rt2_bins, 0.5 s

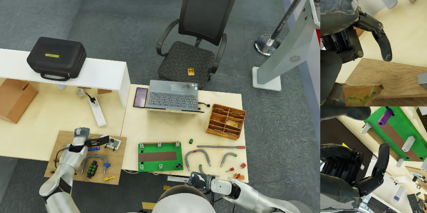R 225 -119 164, 22 26 -94, 3 96 27, 35, tips 26 107 127, 18 148 136, 2 107 74, -19 110 78, -39 109 74. L 479 482 64, -6 18 -98, -94 -35 0, 36, tips 55 -109 117, 60 -152 130, 28 -105 68, 7 -114 72, -12 -119 68. Camera 74 43 1320, 46 1 -89, 5 -100 1

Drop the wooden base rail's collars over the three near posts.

0 128 128 128 128 128 128 144 128 128 128 128 128 128 128 128 128 128 128 128 128 128 128 126 129 115 131 122 131 148 128 128 128 128 128 128 128 128 128 128 128 128 128 128 128
